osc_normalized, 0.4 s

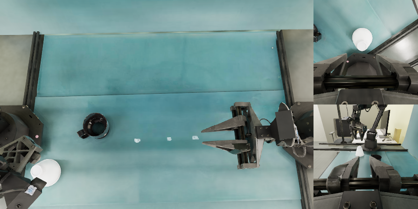R -42 -105 225, -3 100 5, 100 3 1, 23. L -107 343 150, 0 -1 -100, -76 65 0, 66. Camera -163 6 855, 30 1 -95, -1 -100 -1

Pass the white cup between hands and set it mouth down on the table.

done
